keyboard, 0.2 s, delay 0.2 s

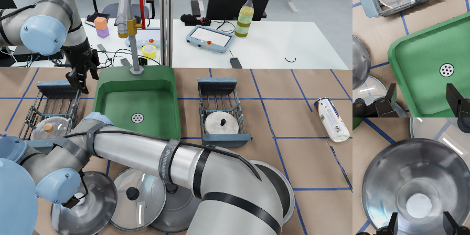R -319 751 263, 11 99 6, 66 -3 -75, 60. L -272 548 562, 1 100 0, 27 0 96, 64. Camera 869, 2 79 62, 100 -3 0

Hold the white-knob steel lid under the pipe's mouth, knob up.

R> d1 f7 w1 x1
